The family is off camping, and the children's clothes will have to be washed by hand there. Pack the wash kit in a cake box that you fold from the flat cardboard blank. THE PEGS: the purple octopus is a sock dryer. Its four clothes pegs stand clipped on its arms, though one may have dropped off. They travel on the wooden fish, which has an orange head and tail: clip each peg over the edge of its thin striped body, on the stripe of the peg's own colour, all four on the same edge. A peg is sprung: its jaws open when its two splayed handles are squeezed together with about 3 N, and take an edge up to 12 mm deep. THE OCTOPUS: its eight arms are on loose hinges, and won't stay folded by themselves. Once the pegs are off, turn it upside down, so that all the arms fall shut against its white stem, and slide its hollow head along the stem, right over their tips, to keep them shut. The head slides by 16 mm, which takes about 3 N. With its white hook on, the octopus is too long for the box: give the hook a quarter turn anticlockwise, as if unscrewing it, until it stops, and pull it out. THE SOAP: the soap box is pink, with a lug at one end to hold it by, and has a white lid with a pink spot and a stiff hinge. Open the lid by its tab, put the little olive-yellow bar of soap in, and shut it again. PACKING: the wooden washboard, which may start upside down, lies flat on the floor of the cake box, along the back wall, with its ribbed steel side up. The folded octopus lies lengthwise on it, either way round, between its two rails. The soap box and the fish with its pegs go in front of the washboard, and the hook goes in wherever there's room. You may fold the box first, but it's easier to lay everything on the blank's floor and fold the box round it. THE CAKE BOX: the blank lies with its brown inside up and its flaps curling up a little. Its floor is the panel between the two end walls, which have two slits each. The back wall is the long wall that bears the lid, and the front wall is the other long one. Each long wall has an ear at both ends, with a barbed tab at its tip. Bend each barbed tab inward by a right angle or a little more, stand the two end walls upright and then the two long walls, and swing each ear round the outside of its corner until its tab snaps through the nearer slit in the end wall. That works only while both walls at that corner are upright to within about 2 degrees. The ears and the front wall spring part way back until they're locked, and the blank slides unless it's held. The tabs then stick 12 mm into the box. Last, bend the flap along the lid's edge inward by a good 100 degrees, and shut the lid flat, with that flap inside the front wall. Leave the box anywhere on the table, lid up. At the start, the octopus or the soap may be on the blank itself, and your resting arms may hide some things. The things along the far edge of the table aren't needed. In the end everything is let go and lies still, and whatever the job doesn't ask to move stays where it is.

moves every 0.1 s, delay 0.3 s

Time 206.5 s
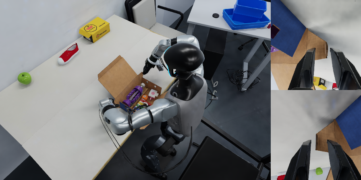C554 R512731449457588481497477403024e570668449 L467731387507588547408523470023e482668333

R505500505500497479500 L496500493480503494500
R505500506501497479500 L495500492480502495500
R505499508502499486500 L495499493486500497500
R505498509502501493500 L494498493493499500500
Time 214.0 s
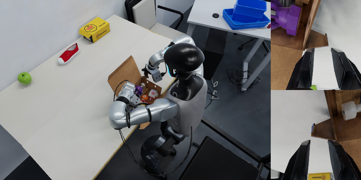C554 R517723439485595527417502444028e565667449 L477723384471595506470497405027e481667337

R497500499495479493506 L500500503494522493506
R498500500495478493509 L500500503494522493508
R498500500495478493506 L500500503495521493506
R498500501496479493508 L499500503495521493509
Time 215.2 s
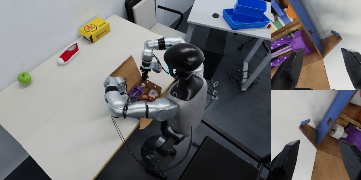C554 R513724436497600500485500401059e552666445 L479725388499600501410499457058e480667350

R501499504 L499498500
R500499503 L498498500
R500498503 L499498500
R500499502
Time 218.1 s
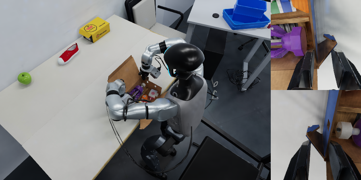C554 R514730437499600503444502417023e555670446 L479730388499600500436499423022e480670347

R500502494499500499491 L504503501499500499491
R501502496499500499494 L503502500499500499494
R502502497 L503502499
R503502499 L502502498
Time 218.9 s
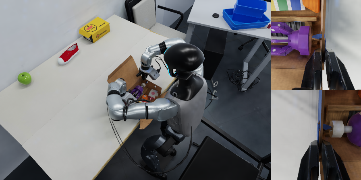C554 R513730435499600501439500421005e555670446 L481730390500600501441501419005e480670347

R502502499 L501502499
R502502499 L500502499
R502502500 L500502499
R501502500 L500502499
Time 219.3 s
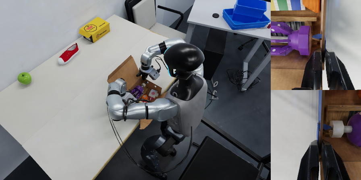C554 R513730435499600501439500421005e555670446 L481730390500600500441500419005e480670347

R501502499 L501501499
R502502499 L501502499
R502501499 L501501499
R501501499
L500502499
L500502499
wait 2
R495499504 L495499504
R489497509 L489498508
R484497512 L483498512
R479497516501502502500 L478497515501500501500
R478497517501502503500 L476497516
R500500500500500500500 L500500500500500500500
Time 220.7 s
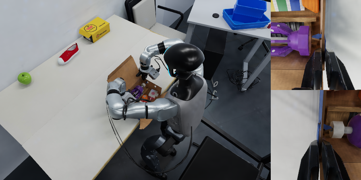C554 R513730435502600499440500420005e553670445 L480731390502600498440500420005e480670349

R500500500500500500500 L500500500500500500500
R500499496 L508498495
R496498503 L500498503
R496498502 L500498503
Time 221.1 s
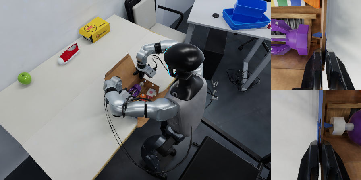C554 R510731437503600498440500420005e549672444 L477731392503600498441500419005e480671353

R496498502 L500498503
R496498503 L500498503
R496498502 L500498503
R496498502 L500498502
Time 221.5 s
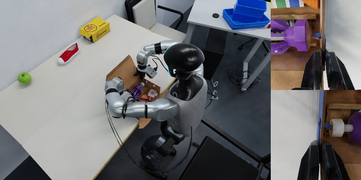C554 R510731437504600497441500419005e549672444 L478731391503600497440499420005e480671351

R496498502 L499498502
R496498502 L499498502
R496498502 L499498502
R496498502 L499499501
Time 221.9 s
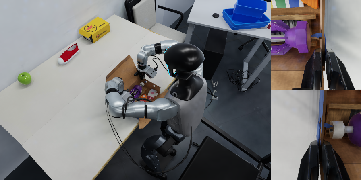C554 R510731437504600497441500419005e549672444 L478731391503600496440499420005e480671351

R496498502 L499499501
R496496502 L499496501
R496493502 L499494501
R496491502 L500492501
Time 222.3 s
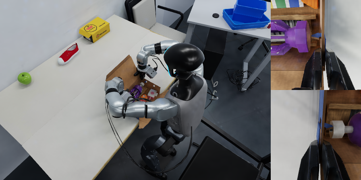C554 R510731437504600496441500419005e549672444 L478731391503600496440499420005e480671352

R496489502 L500490501
R494488503501500502506 L498491502
R492489505 L497493504
R489490508 L493496506
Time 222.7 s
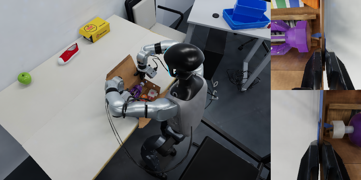C554 R510731437505600496440500420006e549672444 L478730391502600496439499421005e480671352

R485492509 L491497508
R483492512502500503500 L487497510
R481492513502500503500 L485497511
R480492513501500503500 L485497511
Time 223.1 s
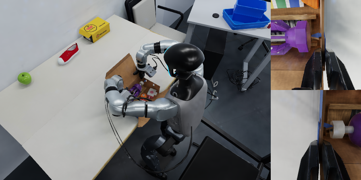C554 R509730438505600496440500420006e547671443 L477729392502600496439498421005e480670353

R482492512501500503500 L486497509
R486491511501500503500 L490497508
R488492510501500503500 L492498507
R491493509503500504500 L492499506
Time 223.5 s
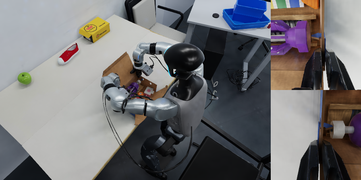C554 R505730441506600497440501420006e541673438 L472729396502600495439498421005e481671359

R493492507503500504500 L495499505
R493492505503500503500e495494494 L497497503
R494492504502500503500e495495494 L498497502
R494492503502500502500e495495494 L498497502
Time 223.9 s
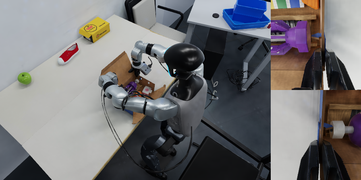C554 R503731443505600496440500420006e535674432 L470729397503600495439498421005e482672363

R494492503502500502500e495495494 L498497502
R494492504502500502500 L498497502
R495493502 L499498501
R497496502
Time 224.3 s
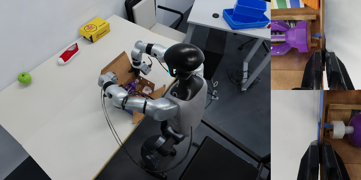C554 R502731443504600497440500420006e535674432 L470730398503600496439498421005e482672364

R498497501
R498498501
R498498500
R499499500
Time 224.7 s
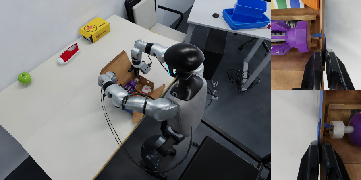C554 R502729444503600498440500420005e534673431 L469729398503600497439499420005e482672364

R498502500 L499503499
R499505499 L497505499499499499500
R500504500 L498505498
R501503499 L499504498
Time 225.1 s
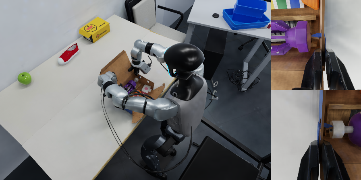C554 R501729444503600499440500420005e534673431 L469729398503600497440499420005e482672364

R501502499 L500503497
R501502499 L500503498
R501502500 L500503498
R501502500 L500503498
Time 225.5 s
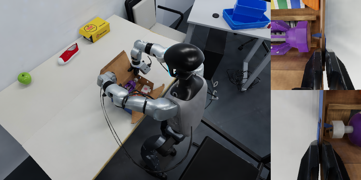C554 R501729444502600499440500420005e534673431 L469729399503600497440499420005e483673365

R501502500 L500502498
R501502500 L500502498
L500502499
hold
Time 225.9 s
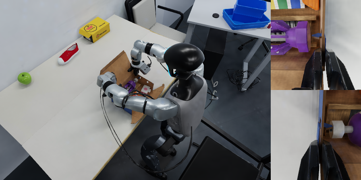C554 R501730444502600499440500420005e534673430 L469730398503600497440499420005e483673365

R501504500499499498500 L499504498
R503506500500499499500 L499506498
R503506500 L500505498
R502503500 L500503499
